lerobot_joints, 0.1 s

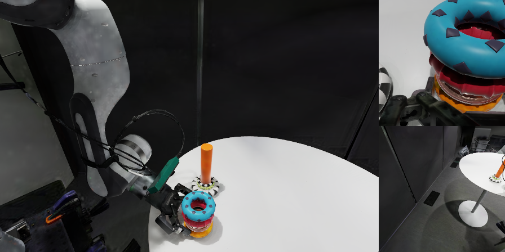R joints -9 34 -1 -140 -122 124 -4, 448 -232 17, 37 -78 -50, -91 -42 0, 88. Camera 186 -484 542, 61 63 -47, 72 -70 -1
{"j1.pos": -9.4, "j2.pos": 34.5, "j3.pos": -0.7, "j4.pos": -139.9, "j5.pos": -122.1, "j6.pos": 123.5, "j7.pos": -4.2, "grip.pos": 100}

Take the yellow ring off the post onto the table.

{"j1.pos": -9.1, "j2.pos": 34.2, "j3.pos": -0.6, "j4.pos": -140.3, "j5.pos": -121.5, "j6.pos": 123.2, "j7.pos": -4.7, "grip.pos": 100}
